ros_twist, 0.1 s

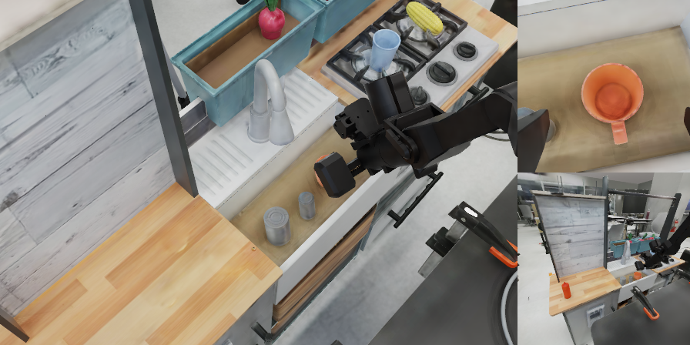R 489 -143 145, 53 -3 -85, -12 -99 -4, 78. Camera 223 315 966, 37 -34 -86, -68 -73 0

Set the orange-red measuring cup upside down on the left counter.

twist: {linear: {x: -0.018, y: -0.002, z: -0.039}, angular: {x: -0.15, y: 0.07, z: 0.31}}
gripper: {position: 0.080}
